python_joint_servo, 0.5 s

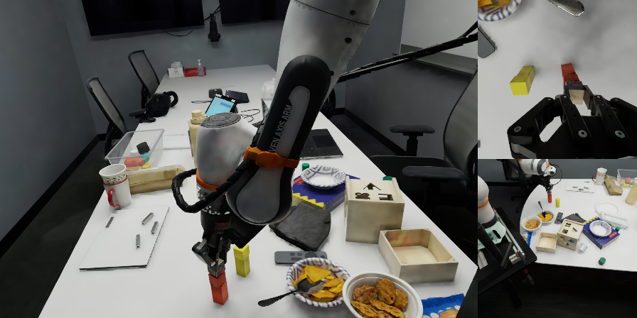R joints 17 33 3 -125 -14 166 23, 545 217 123, 14 4 -99, -14 99 2, 28. Camera 86 540 625, 68 -61 -42, -70 -71 -8
arm.servo_j([0.297, 0.568, 0.059, -2.183, -0.248, 2.903, 0.403])
arm.gripper.move(0.028)

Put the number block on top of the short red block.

arm.servo_j([0.331, 0.574, 0.027, -2.172, -0.262, 2.901, 0.420])
arm.gripper.move(0.000)
